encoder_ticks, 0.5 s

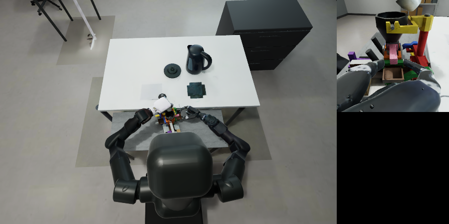R joints -37 -38 47 11 41 3 9, 466 -61 69, -21 94 -25, 98 22 -1, 31, tips -1 99 167, -3 151 182, -10 98 117, -31 99 119, -48 100 120. L joints -50 30 -37 -11 44 -6 -35, 473 27 155, 28 -20 -94, 44 -84 32, 35, tips -7 109 159, -6 168 168, 8 110 110, 33 113 109, 41 114 111. Camera 40 24 1092, 40 1 -92, -2 -100 -2
1627,1618,2578,2168,2520,2087,2152,31,-1,99,167,-3,151,182,-10,98,117,-31,99,119,-48,100,120,1474,2393,1630,1918,2546,1983,1649,35,-7,109,159,-6,168,168,8,110,110,33,113,109,41,114,111

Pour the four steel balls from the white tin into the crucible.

1627,1618,2578,2168,2520,2087,2152,36,-1,99,167,-3,151,182,-10,98,117,-31,99,119,-48,100,120,1447,2396,1640,1962,2483,1980,1630,0,-7,108,159,-6,168,167,8,110,110,33,113,109,41,114,111
